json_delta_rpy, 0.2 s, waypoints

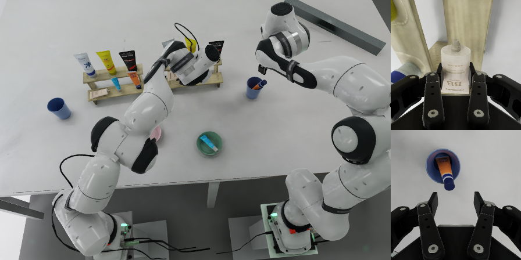R 600 -354 214, 10 -9 -99, 74 -66 13, 58. L 671 50 110, 37 43 -83, -91 0 -41, 36. Camera -150 1 1143, 45 -1 -89, -7 -100 -2

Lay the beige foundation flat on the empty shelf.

{"right": {"position": {"x": -6.8, "y": -4.1, "z": -22.0}, "rotation": {"roll": 3.4, "pitch": 6.5, "yaw": 5.2}, "grip": 0.67}, "left": {"position": {"x": 4.9, "y": 7.6, "z": -13.7}, "rotation": {"roll": 0.0, "pitch": 0.0, "yaw": 2.6}, "grip": 0.00}}
